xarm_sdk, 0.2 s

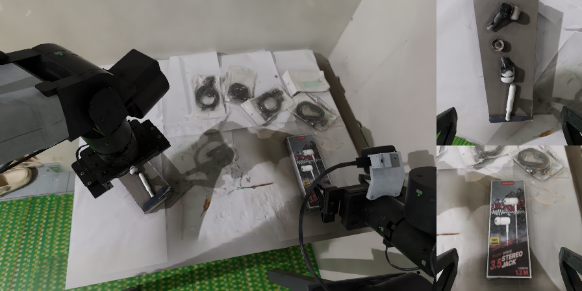R 213 -284 105, 70 5 -71, 6 -100 -1, 98. L 282 119 106, 6 9 -99, 59 -81 -3, 98. Camera 113 -10 529, 43 -9 -90, -10 -99 5
right.set_servo_cartesian([212.8, -284.3, 105.4, -179.5, -44.4, 3.3])
right.set_gripper_position(845)
left.set_servo_cartesian([281.8, 119.5, 106.1, -178.0, -5.6, 35.9])
left.set_gripper_position(844)

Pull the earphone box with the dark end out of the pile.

right.set_servo_cartesian([212.5, -284.7, 112.2, -179.5, -44.5, 2.9])
right.set_gripper_position(848)
left.set_servo_cartesian([281.7, 120.4, 120.7, -179.0, -6.8, 36.4])
left.set_gripper_position(850)
